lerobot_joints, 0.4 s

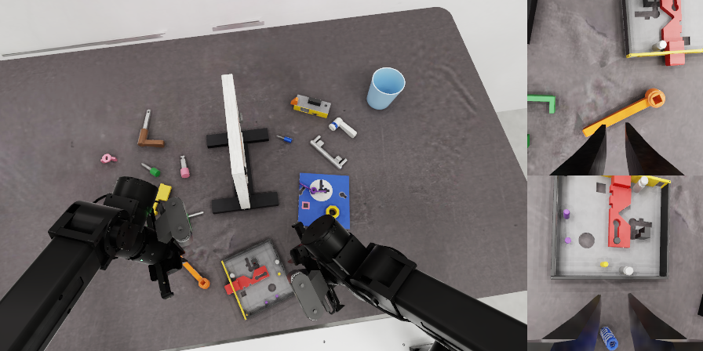R joints 41 80 43 -27 -13 -68, 209 -74 56, 16 44 -89, 90 30 31, 21. L joints -22 95 67 -61 18 56, 255 149 81, -9 -30 -95, -97 -20 16, 16. Camera 149 -6 747, 35 -4 -94, -14 -99 -1
{"right_j1.pos": 41.1, "right_j2.pos": 80.5, "right_j3.pos": 42.9, "right_j4.pos": -27.2, "right_j5.pos": -12.6, "right_j6.pos": -68.3, "right_grip.pos": 24, "left_j1.pos": -22.2, "left_j2.pos": 95.1, "left_j3.pos": 67.4, "left_j4.pos": -60.9, "left_j5.pos": 17.7, "left_j6.pos": 55.7, "left_grip.pos": 18}

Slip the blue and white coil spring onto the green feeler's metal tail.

{"right_j1.pos": 49.0, "right_j2.pos": 89.3, "right_j3.pos": 56.8, "right_j4.pos": -48.5, "right_j5.pos": 8.6, "right_j6.pos": -96.0, "right_grip.pos": 30, "left_j1.pos": -4.3, "left_j2.pos": 101.3, "left_j3.pos": 69.7, "left_j4.pos": -55.0, "left_j5.pos": 28.0, "left_j6.pos": 77.6, "left_grip.pos": 13}
